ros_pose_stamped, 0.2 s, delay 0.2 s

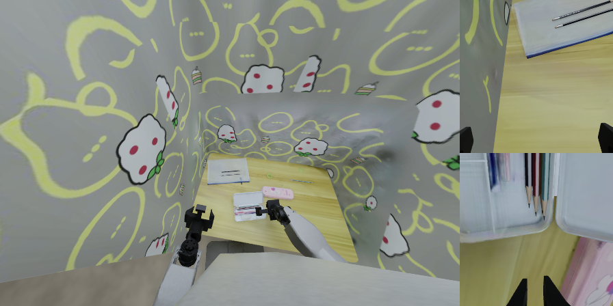R 339 -194 75, 33 2 -94, 94 7 33, 11. L 309 194 193, 80 -6 -59, -18 -97 -15, 89. Base. Camera 160 62 910, 58 -2 -82, -2 -100 1
right_pose: {position: {x: 0.3391, y: -0.1944, z: 0.0751}, orientation: {x: 0.672, y: 0.721, z: 0.122, w: 0.119}}
right_gripper: {position: 0.0114}
left_pose: {position: {x: 0.3090, y: 0.1943, z: 0.1928}, orientation: {x: -0.884, y: 0.116, z: -0.451, w: 0.028}}
left_gripper: {position: 0.0890}
base: {forward: 0.0000, left: 0.0000, turn_left: 0.000}

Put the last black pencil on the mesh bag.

right_pose: {position: {x: 0.3227, y: -0.1533, z: 0.0689}, orientation: {x: 0.662, y: 0.728, z: 0.130, w: 0.121}}
right_gripper: {position: 0.0107}
left_pose: {position: {x: 0.3091, y: 0.1943, z: 0.1928}, orientation: {x: -0.884, y: 0.115, z: -0.452, w: 0.028}}
